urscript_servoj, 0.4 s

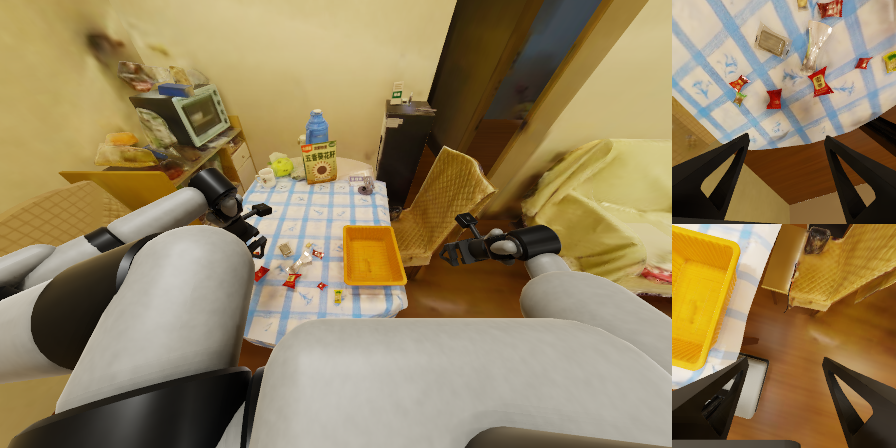R joints 24 45 29 -141 27 78 -26, 429 -331 147, 48 13 -87, 25 -97 0, 89. L joints -7 75 -3 -136 33 87 -38, 408 320 199, 6 -5 -100, -57 -82 1, 89. Torso joints 657. Base. Camera 66 61 661, 69 0 -72, 0 -100 0
servoj([0.4243, 0.7917, 0.5145, -2.4665, 0.4752, 1.3680, -0.4535]) # right
rq_move(2) # right
servoj([-0.1153, 1.3003, -0.0450, -2.3689, 0.5748, 1.5199, -0.6635]) # left
rq_move(2) # left
set_torso([0.657])
set_base([0.000, 0.000, 0.0000])

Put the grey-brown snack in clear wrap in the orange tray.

set_base([0.019, -0.005, 0.0000])
